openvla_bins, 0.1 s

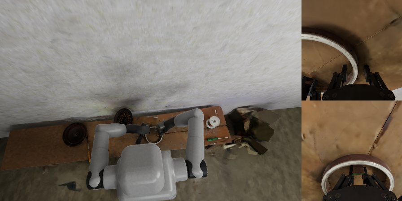R 74 302 1363, -7 43 90, 47 81 -35, 17. L -36 289 1371, 9 27 96, -87 -45 21, 34. Camera 1393, -1 -39 -92

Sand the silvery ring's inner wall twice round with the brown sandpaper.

128 128 128 128 128 128 0 131 125 130 128 134 141 120
